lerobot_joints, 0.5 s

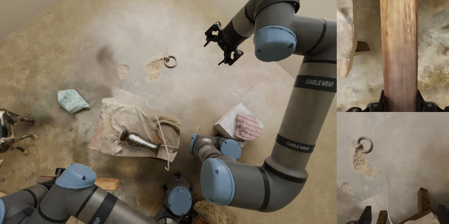R joints 38 -101 78 -64 -74 39, 388 -336 479, 17 21 -96, -98 5 -17, 88. L joints 104 -95 87 -82 -90 152, 400 420 388, 0 0 -100, -68 74 0, 41. Camera 266 14 1059, 12 -11 -99, -68 -74 0
{"right_j1.pos": 38.4, "right_j2.pos": -101.2, "right_j3.pos": 78.3, "right_j4.pos": -63.6, "right_j5.pos": -74.0, "right_j6.pos": 39.3, "right_grip.pos": 100, "left_j1.pos": 104.4, "left_j2.pos": -95.4, "left_j3.pos": 86.7, "left_j4.pos": -81.5, "left_j5.pos": -89.9, "left_j6.pos": 151.6, "left_grip.pos": 47}

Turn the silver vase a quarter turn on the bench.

{"right_j1.pos": 48.1, "right_j2.pos": -101.5, "right_j3.pos": 81.1, "right_j4.pos": -66.8, "right_j5.pos": -75.9, "right_j6.pos": 34.0, "right_grip.pos": 100, "left_j1.pos": 104.4, "left_j2.pos": -95.4, "left_j3.pos": 86.7, "left_j4.pos": -81.5, "left_j5.pos": -89.9, "left_j6.pos": 151.6, "left_grip.pos": 1}
